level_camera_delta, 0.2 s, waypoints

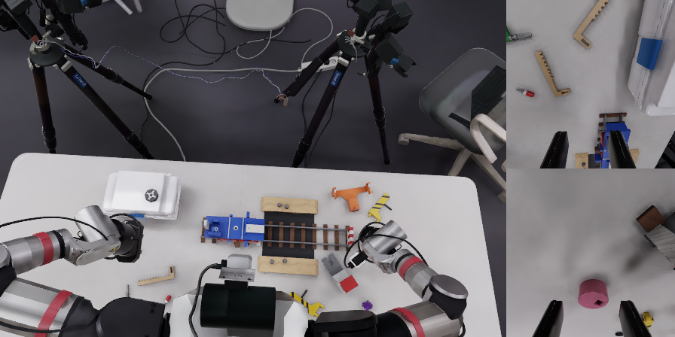R 414 1315 240, 20 97 16, -62 0 78, 51. L -356 1145 209, 11 99 7, 6 -7 100, 36. Camera 1358, -1 93 37, 100 1 0

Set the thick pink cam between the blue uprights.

R504514504501501500499 L500500500500500500501
